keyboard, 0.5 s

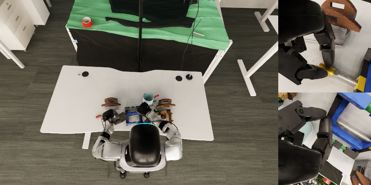R 52 1107 452, 10 98 19, -86 -1 51, 0, tips 5 81 126, 4 88 122, -44 44 62. L -132 1116 421, 32 95 4, 15 -1 -99, 10, tips 18 -73 127, 18 -85 129, -33 -36 59. Camera 1129, 2 87 50, 100 -2 0

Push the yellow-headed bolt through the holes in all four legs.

L> d12 r1 w3 e2 j1 x10
